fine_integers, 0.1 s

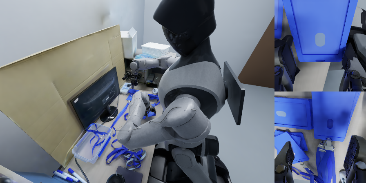R 458 -454 89, 1 16 -99, 2 -99 -16, 76. L 186 -145 90, -28 -38 -88, -90 -22 38, 65. Camera 72 552 856, 26 -75 -61, -94 -33 0
45764,-45355,8926,-29806,-300,-235,7577,18585,-14546,9020,21356,-15788,-6,6477

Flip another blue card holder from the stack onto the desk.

47325,-46500,5670,-31211,-286,17,7640,17779,-15087,6884,21863,-18390,11,5828
